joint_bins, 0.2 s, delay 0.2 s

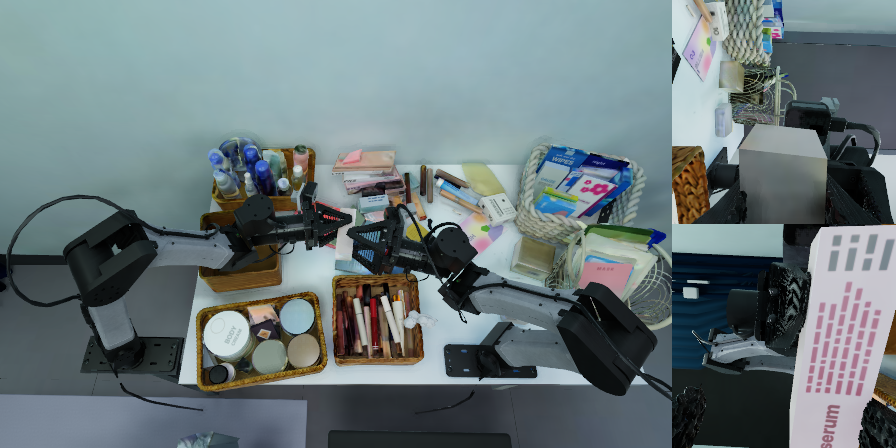R joints 45 72 22 52 -33 90, 186 -82 221, 21 98 2, 3 2 -100, 85. L joints -54 109 55 52 26 -90, 243 -69 194, 16 -99 -3, 3 -2 100, 33. Camera -153 -43 950, 46 -1 -89, 2 -100 2

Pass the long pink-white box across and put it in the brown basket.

117 99 148 56 135 101 233 135 102 140 52 113 154 70
